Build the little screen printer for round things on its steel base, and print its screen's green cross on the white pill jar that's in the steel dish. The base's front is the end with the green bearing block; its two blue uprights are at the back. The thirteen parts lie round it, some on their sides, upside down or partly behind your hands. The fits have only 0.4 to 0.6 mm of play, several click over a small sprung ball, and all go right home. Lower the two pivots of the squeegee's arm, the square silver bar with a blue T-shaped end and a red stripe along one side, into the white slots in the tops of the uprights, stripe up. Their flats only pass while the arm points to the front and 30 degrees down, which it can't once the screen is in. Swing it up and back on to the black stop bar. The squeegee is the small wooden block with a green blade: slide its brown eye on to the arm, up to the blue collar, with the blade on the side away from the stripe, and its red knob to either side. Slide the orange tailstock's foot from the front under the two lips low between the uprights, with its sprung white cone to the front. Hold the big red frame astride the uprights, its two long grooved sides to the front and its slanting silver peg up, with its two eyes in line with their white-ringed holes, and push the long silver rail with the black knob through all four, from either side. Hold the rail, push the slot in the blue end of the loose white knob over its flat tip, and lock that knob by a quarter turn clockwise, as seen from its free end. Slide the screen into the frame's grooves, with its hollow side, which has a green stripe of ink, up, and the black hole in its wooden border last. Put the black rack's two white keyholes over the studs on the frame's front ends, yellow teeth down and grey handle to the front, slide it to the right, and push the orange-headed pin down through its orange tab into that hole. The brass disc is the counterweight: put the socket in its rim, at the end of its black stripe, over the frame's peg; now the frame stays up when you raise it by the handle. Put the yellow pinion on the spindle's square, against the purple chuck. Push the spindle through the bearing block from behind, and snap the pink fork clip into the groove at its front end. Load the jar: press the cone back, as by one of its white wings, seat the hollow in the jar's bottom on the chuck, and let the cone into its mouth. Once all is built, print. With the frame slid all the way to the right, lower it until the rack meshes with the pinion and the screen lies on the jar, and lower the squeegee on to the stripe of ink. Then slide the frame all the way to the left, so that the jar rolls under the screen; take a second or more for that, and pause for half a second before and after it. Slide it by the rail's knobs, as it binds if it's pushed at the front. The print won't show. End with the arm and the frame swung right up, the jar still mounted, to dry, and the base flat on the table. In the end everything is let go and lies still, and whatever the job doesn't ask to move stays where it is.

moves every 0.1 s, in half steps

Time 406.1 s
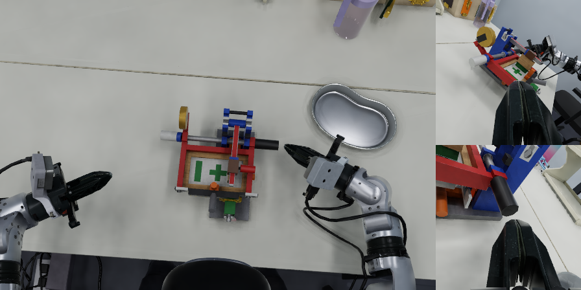C573 R531710315419523554538452579000e568694246 L455694297591502542537450422000e421682235

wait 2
R509492486500496496500
R521482473500490492500
R502464458499482488500
R479450449499478488500
R457448442499476486514
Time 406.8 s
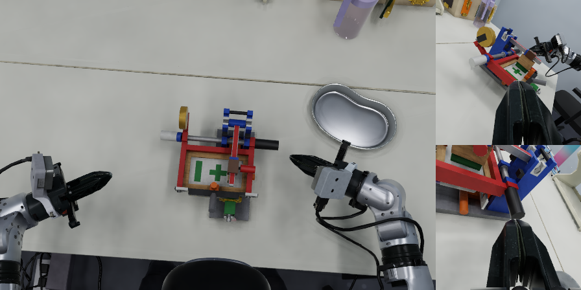C573 R531705307416531545526450582002e573689242 L455694297591502542537450422000e421682235

R449448444499476486513
R452462460499482490523
R465478478500488494515
R475490489498492496508
R484492495500494496500
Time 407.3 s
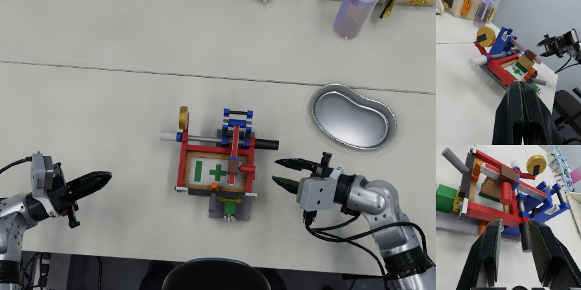C573 R523698301414537535512448585026e576684241 L455694297591502542537450422000e421682235

R484498493498494496500
R486498493498496496500
R486498493500496494500
R488498495500496496500
R492498498
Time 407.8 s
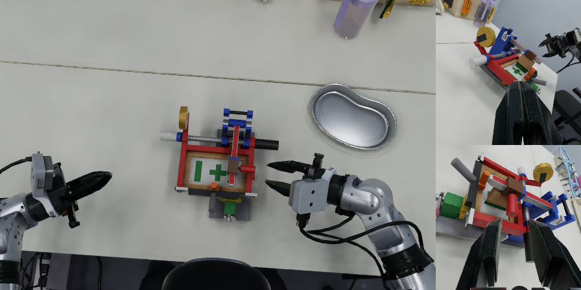C573 R520697299413539531507448585026e576683242 L455694297591502542537450422000e421682235

hold
hold
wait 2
R486506507
R475514511
R467520514
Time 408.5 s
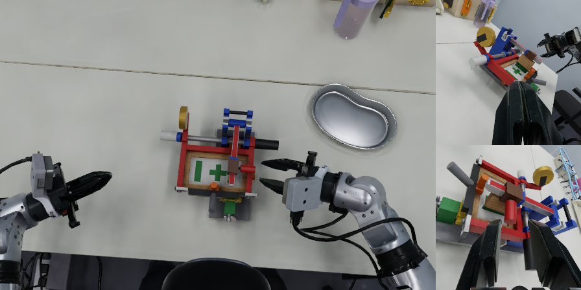C573 R517698300413539531507448585026e575684244 L455694297591502542537450422000e421682235

R465524514498500496500
R473520511
R480518509
R488514507
R490510506
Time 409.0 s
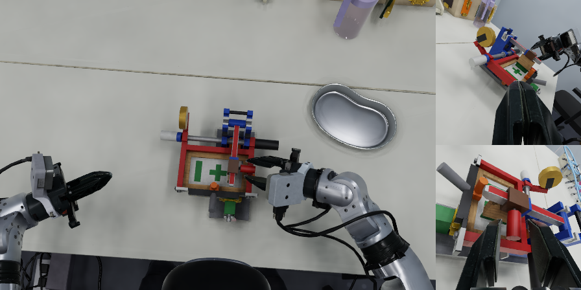C573 R511701302413540530506449586026e573687248 L455694297591502542537450422000e421682235

R494506504
R496504504
R498502504
hold
R500502502502502500495
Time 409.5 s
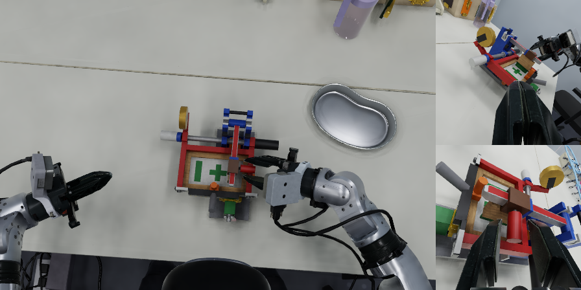C573 R511701302414540530506449586025e572688248 L455694297591502542537450422000e421682235

R500502502502502500495
R500502500500500500494
R498502498500500500494
R500500498500500500494
R500500500500500500494
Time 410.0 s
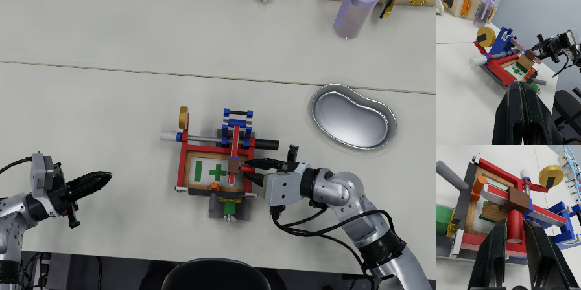C573 R511702302414540531507449586015e572688248 L455694297591502542537450422000e421682235

R500500500500500500494
R500500500500500500495
R500500500500500500495
R500500500500500500495
R500490502500500500507
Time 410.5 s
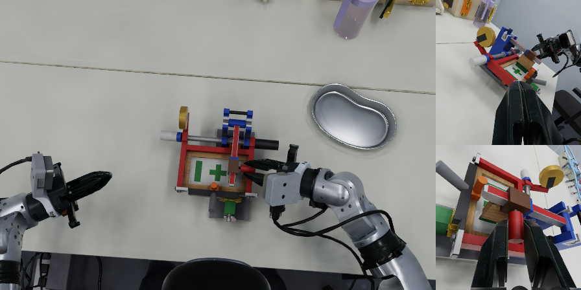C573 R511702302414540531507449586013e572688249 L455694297591502542537450422000e421682235

R500482502
R500464506
R501446510
R501436522
R504432532
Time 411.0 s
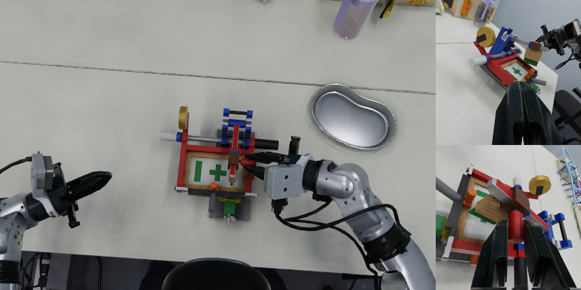C573 R511693304414541529505449586013e572684252 L455694297591502542537450422000e421682235

R506436546
R509444554
R509458562
R509470564
R509484564
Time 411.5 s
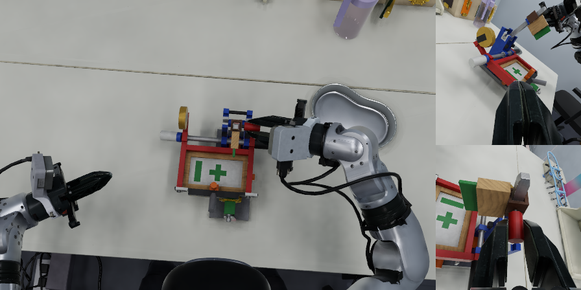C573 R512682316414540531506449586013e568680263 L455694297591502542537450422000e421682235

R509492560
R508498548
R506504540
R506506532
R505508528
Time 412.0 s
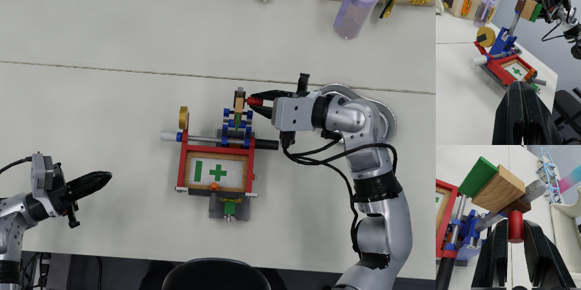C573 R513681326414539531507449586013e562677269 L455694297591502542537450422000e421682235

R503506518
R503506514
R501506512
R501506514
R501506512
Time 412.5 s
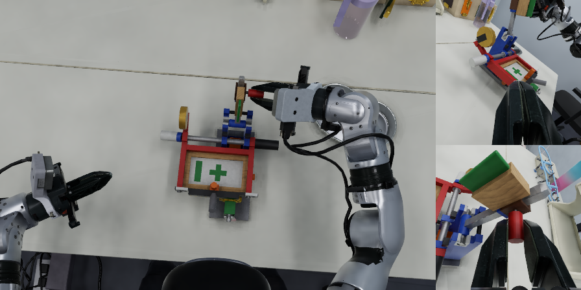C573 R513682330414539531508449586013e560677272 L455694297591502542537450422000e421682235

R501504510
R500504508
R500502504
hold
hold
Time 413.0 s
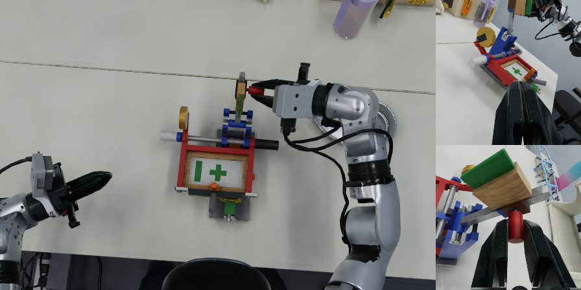C573 R514683331413539531508449586013e558676273 L455694297591502542537450422000e421682235

hold
R498500500500498498514 L502494498506502504500
R498500500500500498512 L504490498512502507500
R502496500502500500507 L516490491525504517500
R506490498 L523494487533504522500
